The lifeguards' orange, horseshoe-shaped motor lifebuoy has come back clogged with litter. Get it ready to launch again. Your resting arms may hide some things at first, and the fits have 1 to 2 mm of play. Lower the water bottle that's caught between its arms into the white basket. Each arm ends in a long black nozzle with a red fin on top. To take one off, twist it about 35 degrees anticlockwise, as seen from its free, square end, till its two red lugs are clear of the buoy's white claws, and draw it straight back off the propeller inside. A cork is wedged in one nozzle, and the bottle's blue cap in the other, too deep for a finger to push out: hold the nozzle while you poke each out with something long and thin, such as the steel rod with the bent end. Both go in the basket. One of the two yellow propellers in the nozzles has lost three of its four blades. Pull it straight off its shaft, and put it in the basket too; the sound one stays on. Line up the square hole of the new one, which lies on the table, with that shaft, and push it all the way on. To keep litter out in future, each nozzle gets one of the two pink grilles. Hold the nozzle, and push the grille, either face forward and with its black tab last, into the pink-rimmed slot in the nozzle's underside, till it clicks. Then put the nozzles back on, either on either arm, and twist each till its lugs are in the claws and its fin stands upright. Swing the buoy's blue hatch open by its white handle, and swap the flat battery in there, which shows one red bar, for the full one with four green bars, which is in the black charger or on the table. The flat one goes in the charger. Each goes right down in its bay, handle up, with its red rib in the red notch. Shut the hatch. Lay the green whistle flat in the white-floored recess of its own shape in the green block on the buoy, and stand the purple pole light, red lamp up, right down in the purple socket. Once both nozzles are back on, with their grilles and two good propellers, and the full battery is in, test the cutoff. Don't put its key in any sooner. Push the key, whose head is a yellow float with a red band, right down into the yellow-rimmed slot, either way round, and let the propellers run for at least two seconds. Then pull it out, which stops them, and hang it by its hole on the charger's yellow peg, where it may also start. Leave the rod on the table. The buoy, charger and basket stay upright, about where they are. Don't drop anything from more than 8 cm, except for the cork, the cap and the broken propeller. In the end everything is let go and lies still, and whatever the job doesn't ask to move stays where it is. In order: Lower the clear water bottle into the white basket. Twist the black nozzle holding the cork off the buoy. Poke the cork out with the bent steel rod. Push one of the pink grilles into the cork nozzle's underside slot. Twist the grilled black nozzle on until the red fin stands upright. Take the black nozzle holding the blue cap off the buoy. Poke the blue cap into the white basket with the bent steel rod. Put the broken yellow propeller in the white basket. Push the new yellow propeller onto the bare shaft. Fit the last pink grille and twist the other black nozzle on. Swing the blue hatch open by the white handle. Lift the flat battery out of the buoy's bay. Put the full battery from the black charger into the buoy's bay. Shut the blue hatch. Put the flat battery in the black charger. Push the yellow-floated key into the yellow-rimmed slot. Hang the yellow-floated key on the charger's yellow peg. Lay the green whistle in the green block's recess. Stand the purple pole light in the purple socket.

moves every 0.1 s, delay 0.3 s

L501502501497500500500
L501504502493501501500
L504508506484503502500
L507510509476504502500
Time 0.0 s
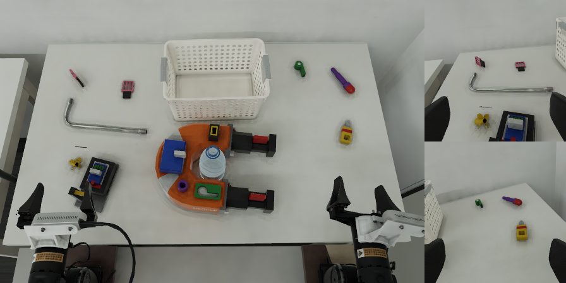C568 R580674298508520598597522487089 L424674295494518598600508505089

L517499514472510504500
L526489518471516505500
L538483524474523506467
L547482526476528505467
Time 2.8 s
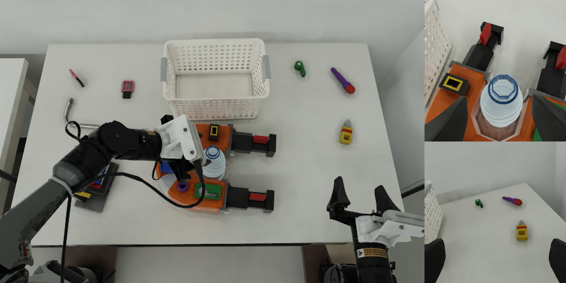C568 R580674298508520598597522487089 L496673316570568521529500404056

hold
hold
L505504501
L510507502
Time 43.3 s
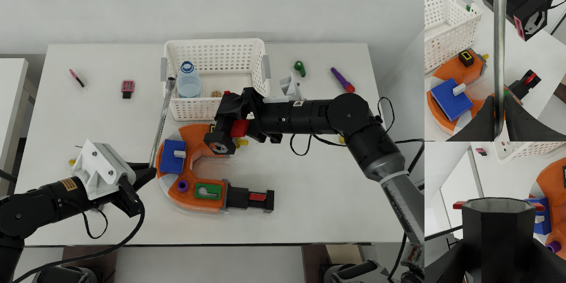C568 R509645317421554528546583469050 L468648299565556552569487429008

R508500478492517503490 L436531559500502533493
R506503489494514502490 L438536556496505532493
R503504502497511501490 L445535547495508527493
R500504510499509500490 L452533540494509523493
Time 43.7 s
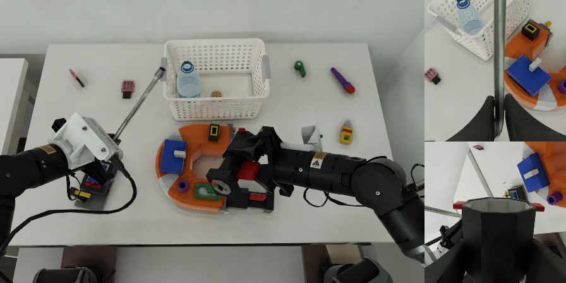C568 R513640296423553534534580452050 L448656317541574553565517426008

R498504516502507499490 L458532534494510520493
R497504520503506498490 L461532531493510519493
R497504522504505498490 L463533527493511517493
R496504523504505498490 L465532524493512516493
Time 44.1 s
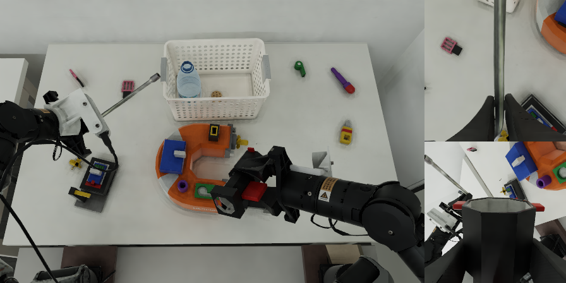C568 R515640290424554536529578444050 L433669330526588539548524415008

R496504523504504498490 L467532521493513515493
R496504523504504498490 L468532519492514515493
R496504520504503498490 L470533517492515514493
R497502515503503499490 L471533515491516513493
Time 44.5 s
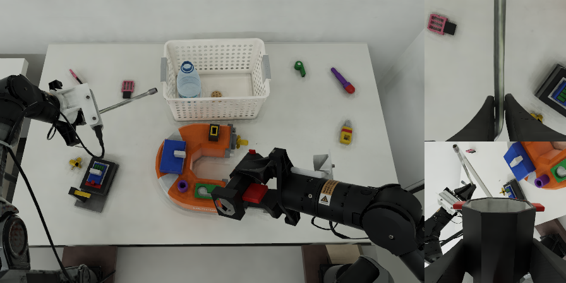C568 R515640290425554537529578444050 L423682339517595524529519406008

R498501510 L473534513491517513493
R499499504 L474533511491518513493
R500498501 L476531507492515511493
L479527505494513510493
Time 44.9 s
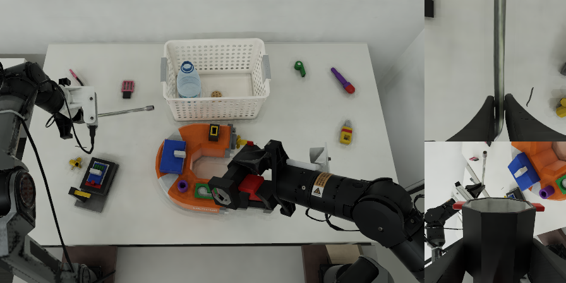C568 R514641295427555541529579446050 L416697346510599510508509401008

L485519502497508507493
L489512500500504506493
L492503501503501505493
L492498500503500505493
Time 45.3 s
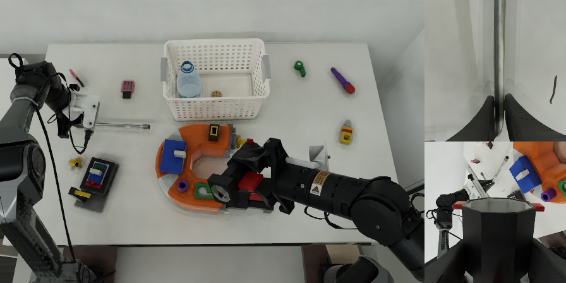C568 R514641296427555541528579446050 L411712348505600498492498400008

L493497496501500504492
L493495494500500504493
L493495494500500504493
L493495493500500504493
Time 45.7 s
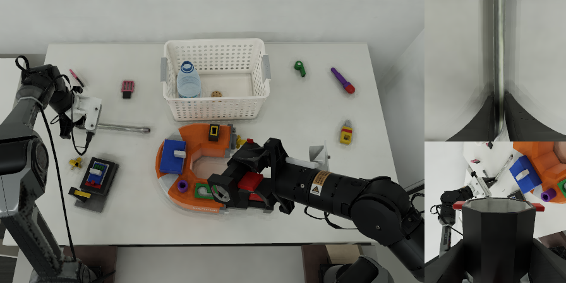C568 R514641296427555541528579446050 L411714350503600500491500400008

L493495494500500504493
L494495494500500504493
L494495494500500503493
L495496495
L496496497
L497496499
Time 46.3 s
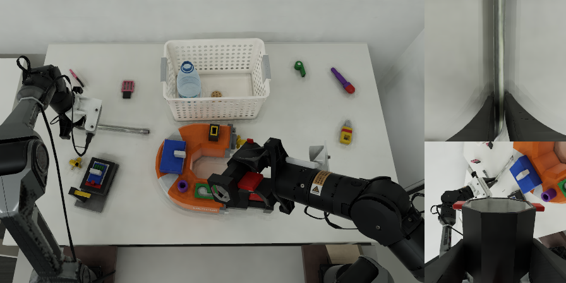C568 R514641296427554541528579446050 L410714349502600500491500400008

L498496501
L499497502
L499497502
L499497502
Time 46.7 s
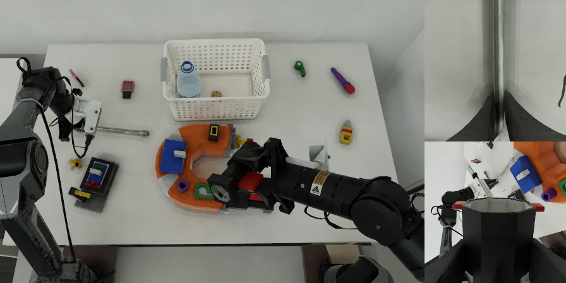C568 R514641296427554541528579446050 L410714348501600499491499400008

L500498502
L500498501
L500498501
L500498501
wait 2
R499500499 L500499501500500500523
L500500500500500500523
L500500499500500500515
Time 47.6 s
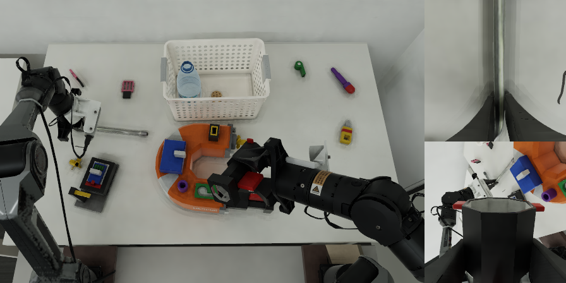C568 R514641296427554541528579446050 L410713348500600499491499400008

L500503498
L501498497
L501491497
L504480500499494499513
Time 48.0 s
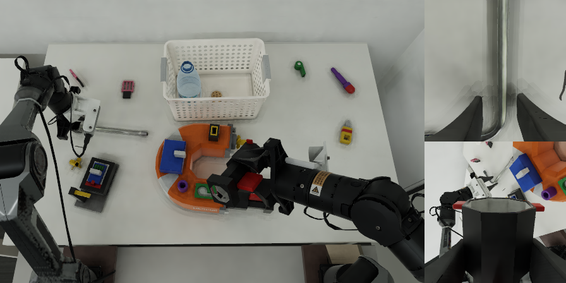C568 R514641295427554541528579445050 L409712349500600501491501400029

L508472504500488498513
L515478510502476496506
L522489514503467494500
L528497517503461493500
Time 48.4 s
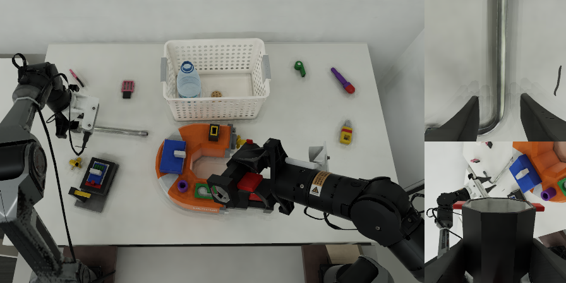C568 R514641295427555541528579445050 L410707349500600501496501400041

L531500519503459493500
L531502520504458493500
L530503521504458492500
L529503523505458492500
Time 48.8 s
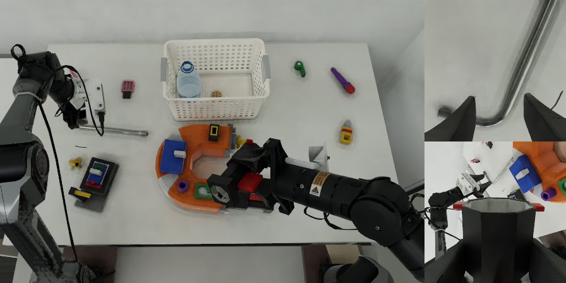C568 R514641295427555541528579445050 L416703353503600505535504406041

L529502525506458493500
L529501526506457493500
L529500526506458493500
L526500525506460494500
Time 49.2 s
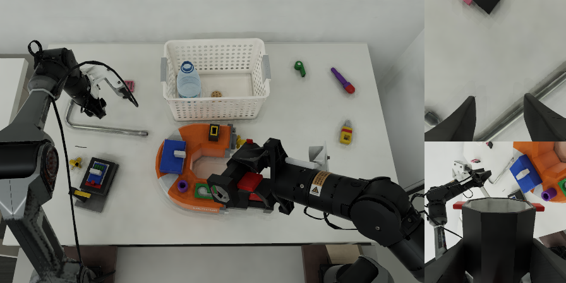C568 R514641295427554541528579445050 L426703359505599510578503437041

L524499524506462494500
L520499522506468495500
L517499520506473496500
L512499516506482498500
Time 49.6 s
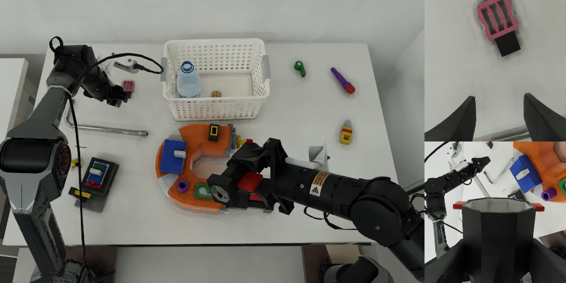C568 R514641295427554541528579445050 L433704364504599515596500473041

L509498514505488499500
L505498512505494500500
L503497510505497500500
L502498508504499500500
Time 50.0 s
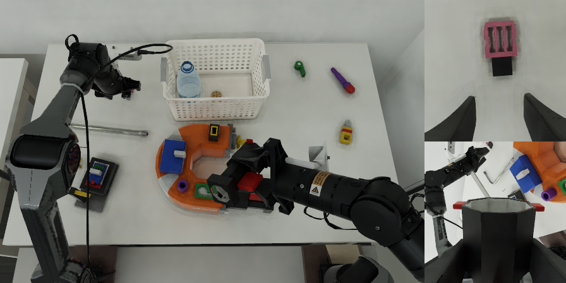C568 R514641295427554541528579445050 L438704367502599517600498497041

L502498508504500501500
L502498508504500501500
L502498508504500500500
L502498507504500500500
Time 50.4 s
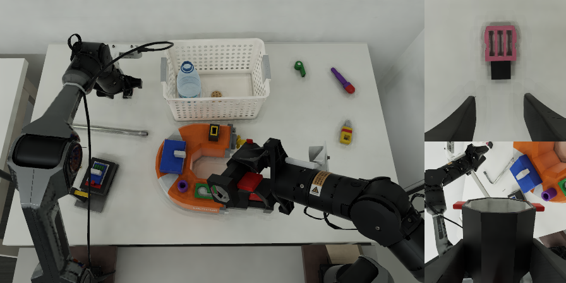C568 R514641295427554541528579445050 L438704367502598517600498500041

L502498505
L501499503
hold
hold
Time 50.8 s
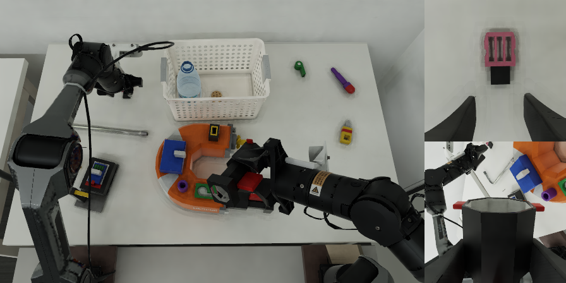C568 R514641295427554541528579445050 L439704369501598521600499500041

hold
L500505502
L501509504
L501516506
L501521508499499500500
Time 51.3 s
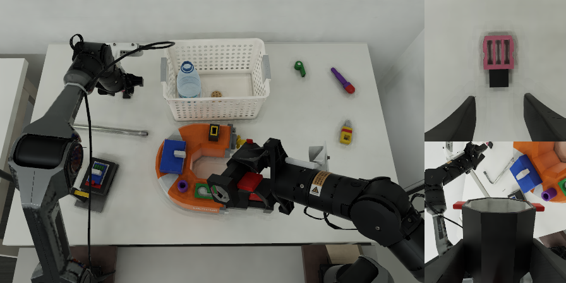C568 R514641295427554541528579445050 L439704370501598521600499500041

L501520507
L501517506
L501511504
L501507504
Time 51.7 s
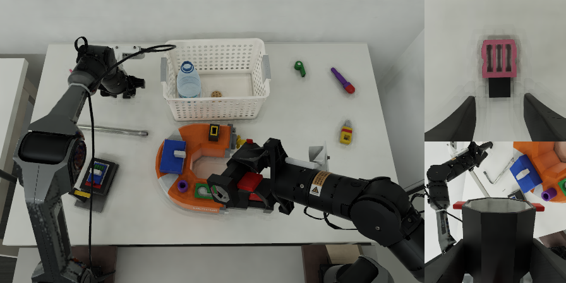C568 R514641295427554541528579445050 L439710371501598520600499501041

L501503502
hold
hold
hold
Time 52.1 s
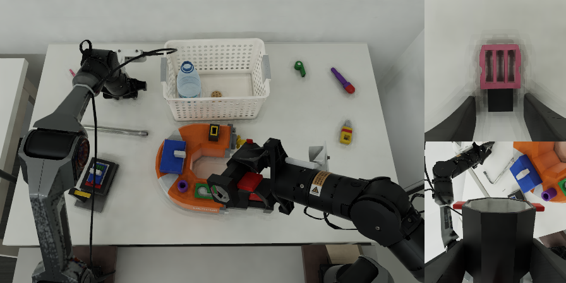C568 R514641295427554541528579445050 L439714372501598520600499501041

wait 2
L500500500500500500467
L500500500500500500467
L500500500500500500481
L500500500500500500489
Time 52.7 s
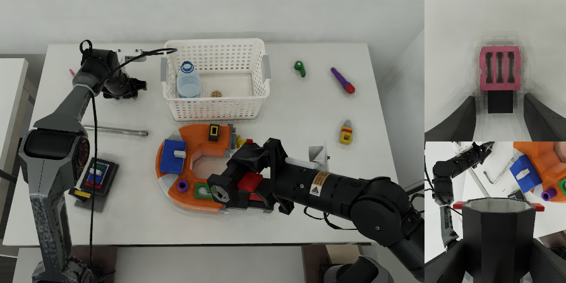C568 R514641295427554541528579445050 L439714373501598521600499501028

L500500500500500500489
L500500500500500500489
hold
hold
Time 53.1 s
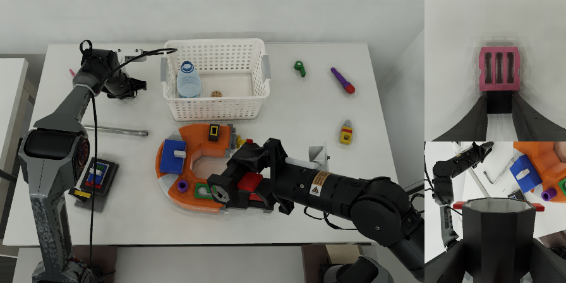C568 R514641295427554541528579445050 L439714373501598521600499501021

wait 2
R500499500 L500493499
L500487499
L503468497503503501490
L506449495505505501490
L511431492511511502490
L515421488515516503490
L519419482517519504490
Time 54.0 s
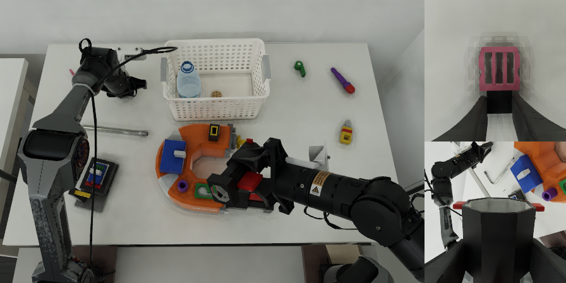C568 R514641295427554541528579446050 L440708372501597523600499500021

L522422479519520505490
L524426475520520505490
L525429473521521505490
L526432469522521505490
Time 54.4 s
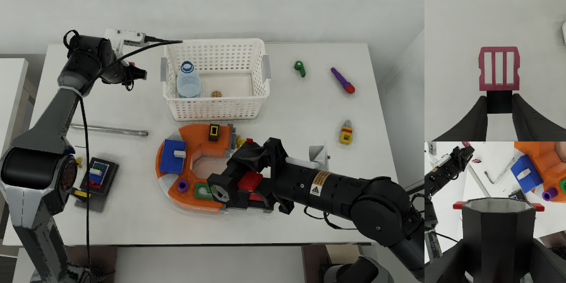C568 R514641295427554541528579446050 L446681368504592539598503482021

L527435466522521505490
L529440462523522504490
L530444459524522504490
L532450455525523504490
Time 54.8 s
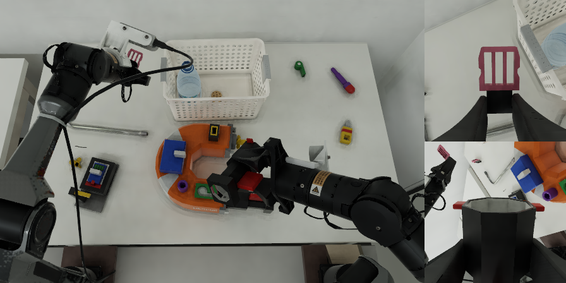C568 R514641295427554541528579446050 L455658356511582556591514461021

L533455452526524504490
L534463448527525505490
L535470445528525505490
L535484443529526504490
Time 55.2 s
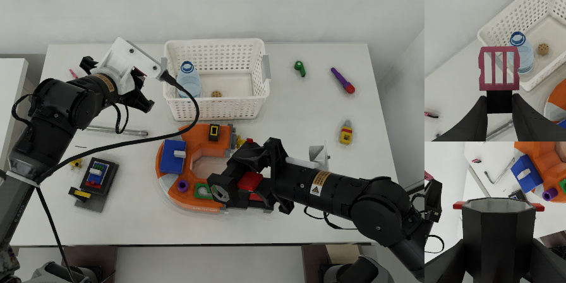C568 R514641296427554541528579446050 L466639335527565571575532442021

L535494442530527504490
L532506448527525503490
L529514454525523502490
L526520464521520502490
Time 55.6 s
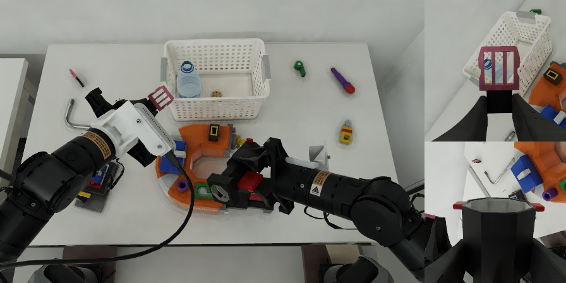C568 R514641296427554541528579446050 L474635315544548576555552435021

L524523470518518502490
L522525474515516503490
L520528474514515504490
L524519479510512504490
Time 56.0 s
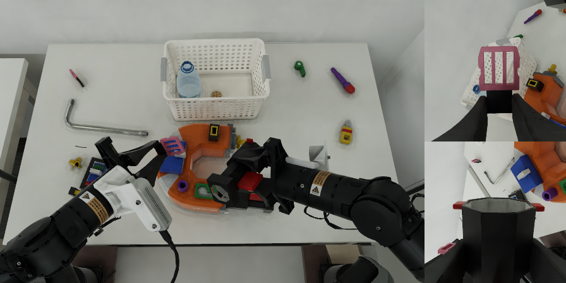C568 R514641295427554541528579446050 L478640301559530575541569440021

L527510483507508504490
L523503492504503505490
L516503501503498505490
L510504507502496506490
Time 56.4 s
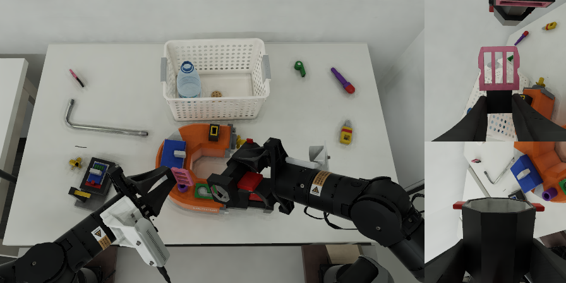C568 R514641295427554541528579446050 L484644291573519566532575443021

L508505509502495506490
L506506510503496506490
L506508510503496507490
L506508509502496507490
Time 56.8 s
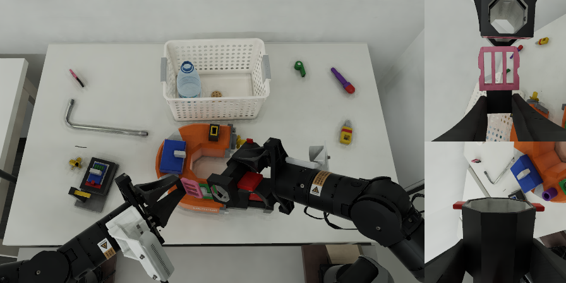C568 R514641295427554541528579446050 L487643289574518564532575442021

L506508509503496507490
L505506508503497506490
L503504505502498504490
L502501503
